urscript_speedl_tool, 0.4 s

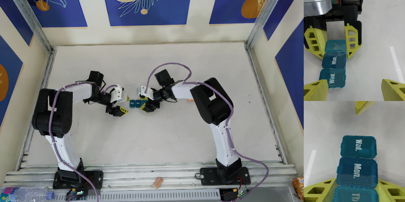R -64 940 529, -78 62 -5, -5 2 100, 39. L -131 892 495, 82 57 -1, -1 0 -100, 58. Camera 956, -1 86 50, 100 2 0

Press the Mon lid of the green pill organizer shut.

speedl(in_tool([0.003, -0.001, -0.011, 0.00, -0.01, 0.03]), a=5) # right
rq_move(37) # right
speedl(in_tool([0.004, 0.002, -0.015, 0.00, 0.00, 0.00]), a=5) # left
rq_move(96) # left
